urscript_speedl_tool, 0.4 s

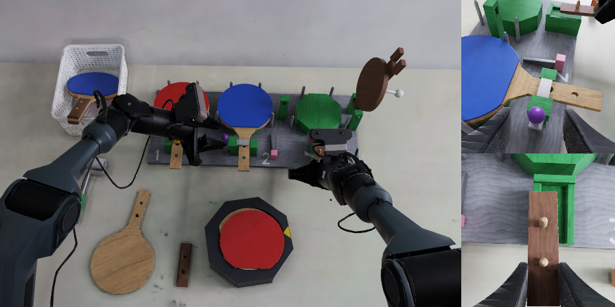R 197 881 419, -2 86 51, 100 2 1, 23. L -29 849 488, 79 60 14, 18 -1 -98, 44. Camera 946, 0 89 46, 100 0 0

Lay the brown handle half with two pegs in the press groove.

speedl(in_tool([-0.006, 0.006, 0.023, -0.02, 0.01, 0.06]), a=5) # right
rq_move(255) # right
speedl(in_tool([-0.003, -0.003, 0.016, 0.02, 0.01, -0.03]), a=5) # left
rq_move(138) # left
